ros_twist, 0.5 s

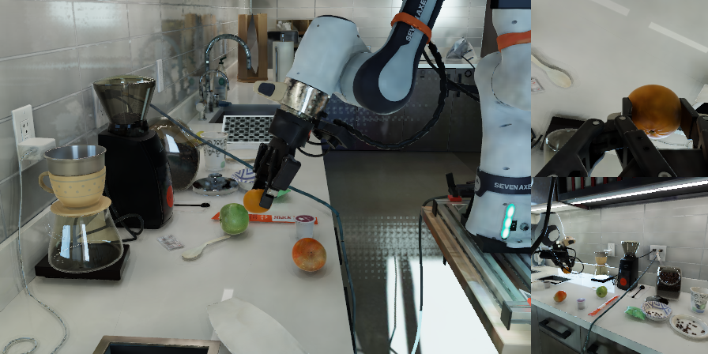R 513 221 163, 39 19 -90, -42 91 2, 47. Camera 437 1143 490, 7 -95 -30, -100 -7 0

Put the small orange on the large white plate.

twist: {linear: {x: 0.030, y: -0.261, z: 0.022}, angular: {x: -0.01, y: 0.00, z: -0.40}}
gripper: {position: 0.007}
